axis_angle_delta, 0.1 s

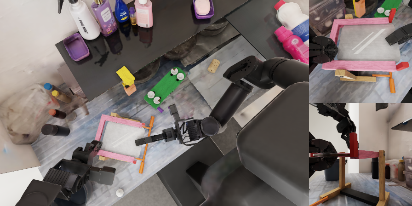R 229 210 165, 35 94 2, 0 2 -100, 5. L 318 350 191, 29 -30 -91, -63 66 -42, 0. Camera 188 155 950, 18 -12 -98, -56 -83 0

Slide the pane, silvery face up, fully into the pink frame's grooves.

right position: 0.4 0.3 0.0; rotation: 0.23 -0.73 -0.65 0.1; gripper: 0.0
left position: 0.0 0.0 0.0
